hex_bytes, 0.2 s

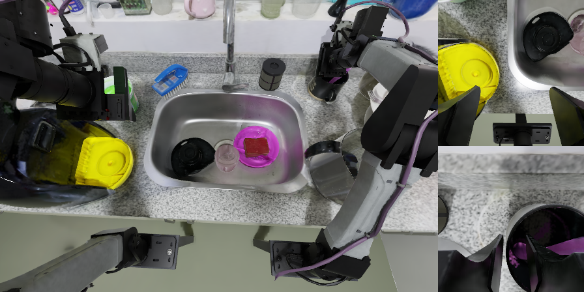R 354 477 518, 2 70 71, 100 0 -3, 28. L -252 334 242, 2 86 52, 100 0 -4, 87. Camera 715, -2 90 43, 100 2 0

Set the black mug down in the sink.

7FD7FE806800800800AEE800800800800800800000
